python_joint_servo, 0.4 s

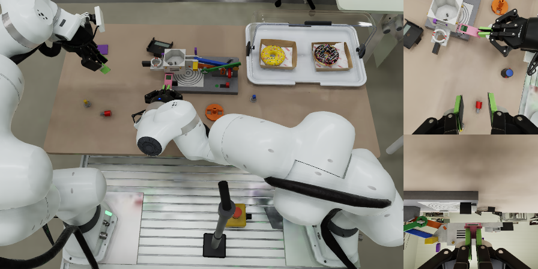R joints -72 -32 134 -109 -58 139 -63, 406 163 90, 85 -2 -52, 1 100 -2, 10. L joints 9 -28 -1 -137 -29 106 89, 404 347 230, -2 -45 -89, -93 -31 17, 41. Camera -208 25 1051, 42 1 -91, 2 -100 0
right.servo_j([-1.258, -0.563, 2.337, -1.903, -1.007, 2.428, -1.092])
right.gripper.move(0.010)
left.servo_j([0.159, -0.494, -0.009, -2.396, -0.511, 1.842, 1.551])
left.gripper.move(0.041)

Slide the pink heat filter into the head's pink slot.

right.servo_j([-1.260, -0.565, 2.339, -1.902, -1.001, 2.421, -1.093])
right.gripper.move(0.000)
